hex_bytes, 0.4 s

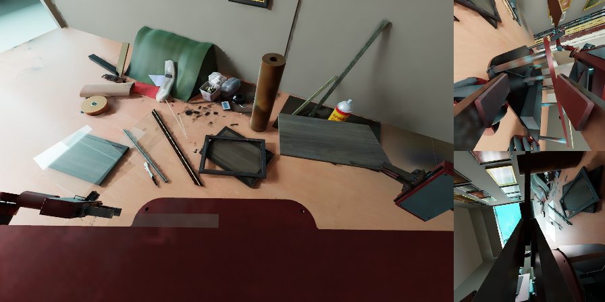R 453 450 250, -72 10 69, -3 98 -17, 5. L -350 595 166, 97 22 -10, 18 -92 -34, 55. Base. Camera 908, 1 83 56, 100 -1 0

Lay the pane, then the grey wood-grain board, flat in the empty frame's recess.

800800800800800800FFF76D9717707408497C164C800800800
